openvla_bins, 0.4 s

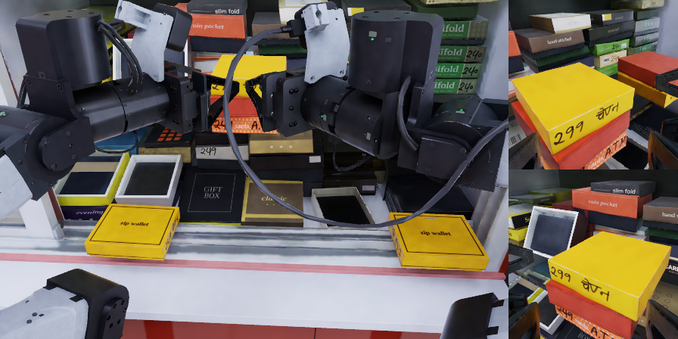R 28 -112 509, -52 -40 75, 85 -28 44, 70. L -57 -115 518, 67 -35 65, 74 35 -58, 70. Camera 504, 0 -85 -53

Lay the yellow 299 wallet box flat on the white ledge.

128 116 148 131 125 124 184 132 113 149 133 129 128 184
